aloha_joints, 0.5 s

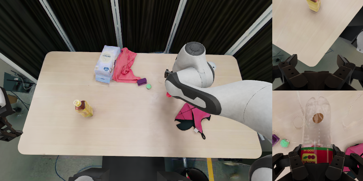R joints -38 20 43 -123 -24 140 -1, 577 -208 150, 7 -3 -100, -38 -92 0, 58. L joints 19 -41 12 -147 8 106 35, 280 440 354, -1 0 -100, -81 -59 0, 85. Camera 206 2 902, 38 1 -93, 5 -100 1
[0.338, -0.719, 0.209, -2.562, 0.147, 1.848, 0.605, 1.00, -0.658, 0.346, 0.758, -2.153, -0.423, 2.435, -0.014, 0.68]

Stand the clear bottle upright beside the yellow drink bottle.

[0.338, -0.719, 0.209, -2.562, 0.147, 1.848, 0.605, 1.00, -0.563, 0.431, 0.842, -2.026, -0.050, 2.135, 0.234, 0.22]
